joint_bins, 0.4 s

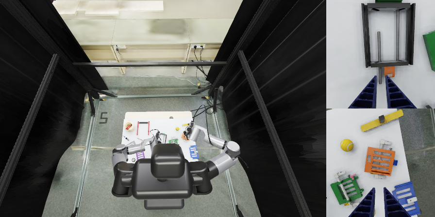R joints -46 -72 57 -121 -55 72 -16, 332 -268 190, 26 -5 -97, -19 -98 0, 16. L joints -39 29 -69 -102 26 74 21, 268 32 61, 22 -13 -97, -18 -98 9, 16. Camera 40 -1 1440, 42 -1 -91, -2 -100 1

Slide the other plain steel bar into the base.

128 128 128 128 128 128 128 39 118 112 134 149 130 140 137 36
